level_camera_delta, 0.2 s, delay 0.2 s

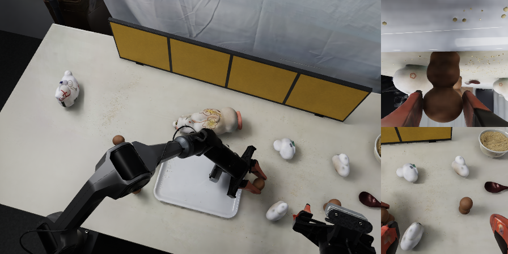R 318 757 132, 29 66 69, 93 -2 -37, 99. L 199 932 261, 76 53 -39, 44 3 90, 38. Camera 985, 0 90 43, 100 0 0

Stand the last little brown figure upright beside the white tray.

R500500500500500500501 L504501498500501498531
